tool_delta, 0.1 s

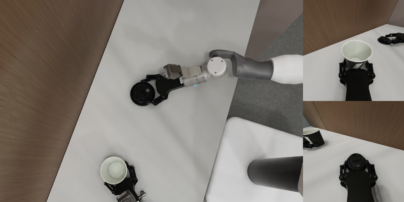R -18 1035 250, -91 35 -22, -23 0 97, 71. L -117 1035 -22, -50 30 81, 85 0 52, 71. Camera 1058, 0 98 20, 100 0 0

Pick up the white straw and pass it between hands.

R503501495500500500501 L500501493500500500501
